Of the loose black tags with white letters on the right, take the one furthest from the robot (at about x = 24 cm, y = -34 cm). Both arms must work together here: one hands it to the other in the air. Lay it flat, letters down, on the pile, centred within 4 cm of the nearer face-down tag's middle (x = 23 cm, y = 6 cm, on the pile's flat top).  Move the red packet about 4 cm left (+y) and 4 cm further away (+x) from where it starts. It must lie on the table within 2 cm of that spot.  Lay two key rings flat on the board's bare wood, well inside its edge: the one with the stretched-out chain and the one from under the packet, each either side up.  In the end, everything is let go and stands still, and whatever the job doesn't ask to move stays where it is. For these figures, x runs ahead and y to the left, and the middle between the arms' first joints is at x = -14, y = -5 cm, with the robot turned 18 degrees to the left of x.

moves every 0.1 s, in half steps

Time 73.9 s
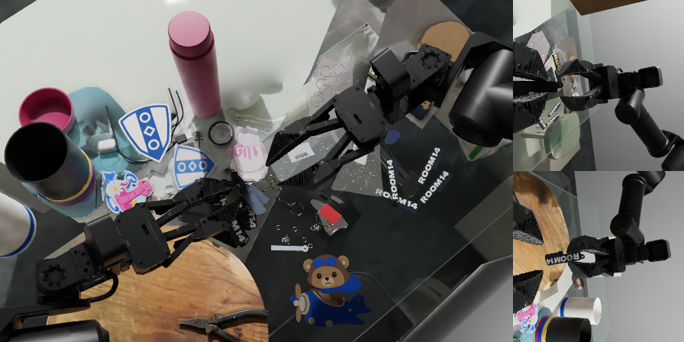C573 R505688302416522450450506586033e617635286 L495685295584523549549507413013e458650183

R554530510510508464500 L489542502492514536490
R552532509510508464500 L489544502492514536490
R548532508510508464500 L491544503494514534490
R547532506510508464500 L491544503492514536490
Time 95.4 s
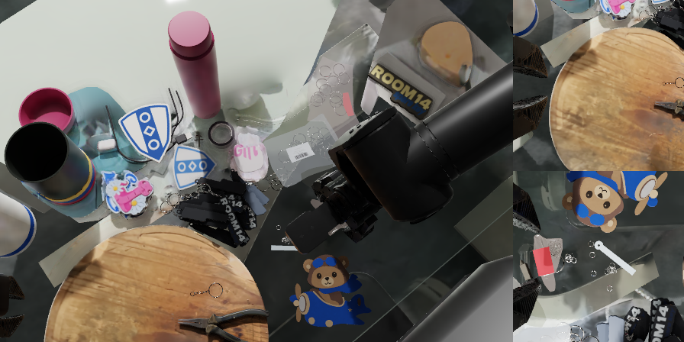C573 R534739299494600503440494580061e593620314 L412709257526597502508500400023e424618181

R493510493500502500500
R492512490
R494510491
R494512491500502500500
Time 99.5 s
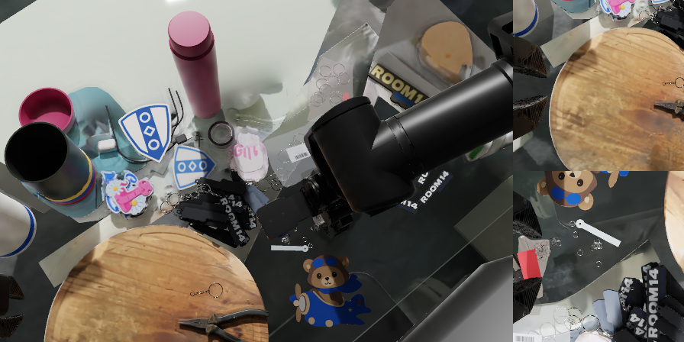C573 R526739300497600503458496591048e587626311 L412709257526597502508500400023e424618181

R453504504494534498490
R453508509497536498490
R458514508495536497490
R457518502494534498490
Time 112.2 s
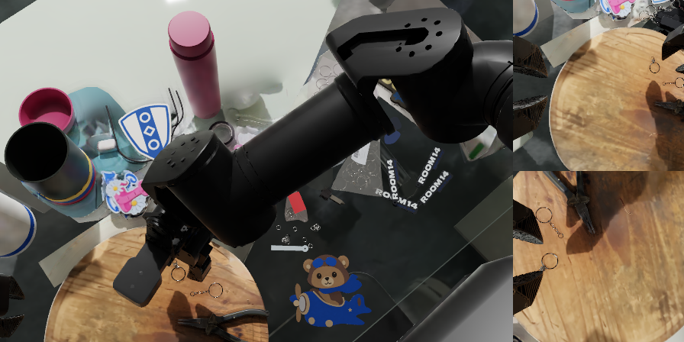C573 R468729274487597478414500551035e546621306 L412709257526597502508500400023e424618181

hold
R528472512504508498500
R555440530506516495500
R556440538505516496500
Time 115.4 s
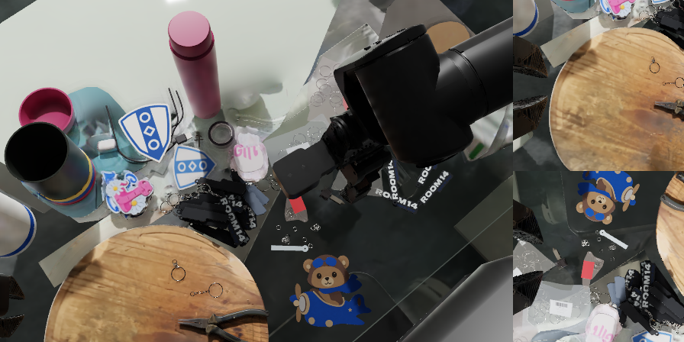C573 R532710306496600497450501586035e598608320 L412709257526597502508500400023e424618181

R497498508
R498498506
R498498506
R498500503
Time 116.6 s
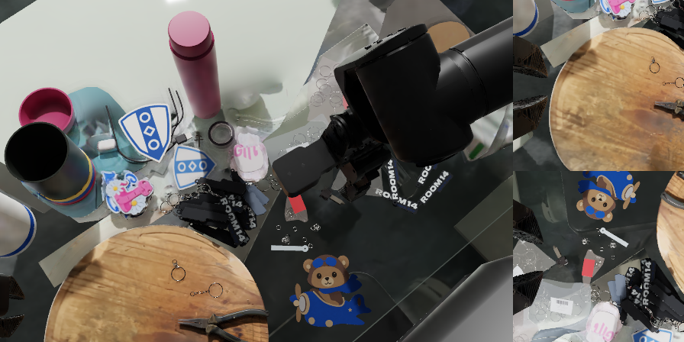C573 R531710307496600497450500586035e599608320 L412709257526597502508500400023e424618181

hold
hold
hold
hold
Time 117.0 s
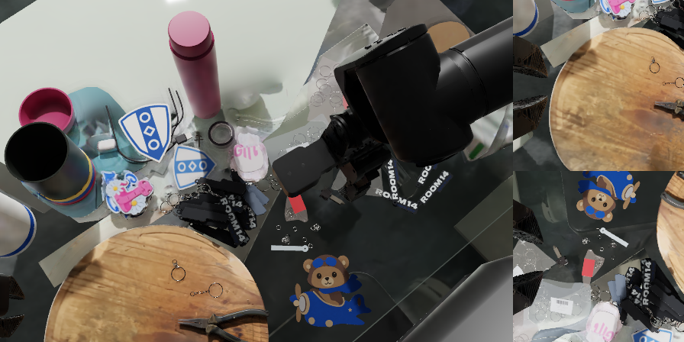C573 R531710307496600497450500586035e599608320 L412709257526597502508500400023e424618181

done
